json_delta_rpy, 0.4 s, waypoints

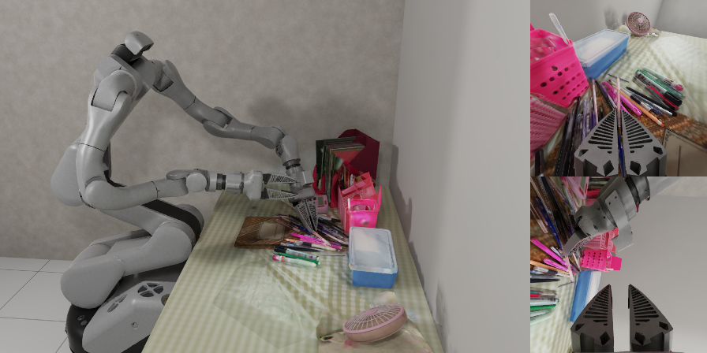R 566 -97 231, 98 16 -11, 8 15 99, 38. L 632 -16 41, 33 -55 -77, -86 -51 0, 7. Camera 634 -1767 880, -9 93 -34, 99 10 0

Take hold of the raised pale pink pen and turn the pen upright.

{"right": {"position": {"x": 25.6, "y": 18.1, "z": 6.4}, "rotation": {"roll": -0.4, "pitch": -0.3, "yaw": 0.1}, "grip": 0.34}, "left": {"position": {"x": -8.9, "y": 41.6, "z": 154.0}, "rotation": {"roll": -3.6, "pitch": -2.0, "yaw": 0.9}, "grip": 0.00}}
